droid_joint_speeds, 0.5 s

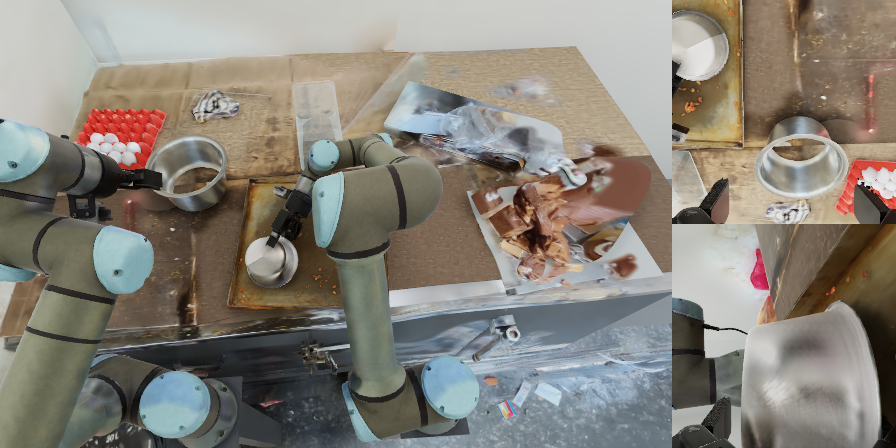R joints 99 -48 85 -65 -51 110, 403 102 75, -78 51 -36, 30 -21 -93, 88. L joints 72 -127 111 -103 -82 -15, 373 329 431, 48 -1 -88, 1 100 0, 87. Camera -111 -47 1051, 51 -2 -86, -6 -100 -1

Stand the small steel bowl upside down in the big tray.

[-0.03, -0.02, -0.11, 0.15, -0.03, -0.02, 0.01, 0.00, 0.00, 0.00, 0.00, 0.00, 0.00, 0.01]
